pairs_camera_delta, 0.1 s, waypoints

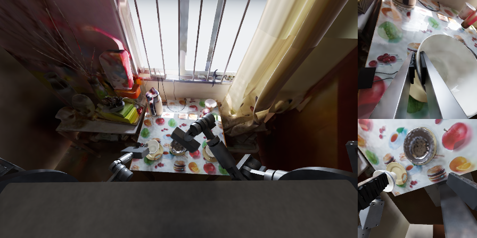R 5 178 808, -24 44 86, 80 59 -8, 95. L -254 203 931, 32 -17 93, 94 -4 -33, 7. Base. Camera 976, 0 -59 -81

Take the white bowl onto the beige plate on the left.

R: position x=+0 y=+0 z=+0 rotation rx=+0.1 ry=+0.3 rz=+0.0 grip=+1 | L: position x=+6 y=+12 z=+25 rotation rx=+0.0 ry=-0.1 rz=+0.0 grip=-7
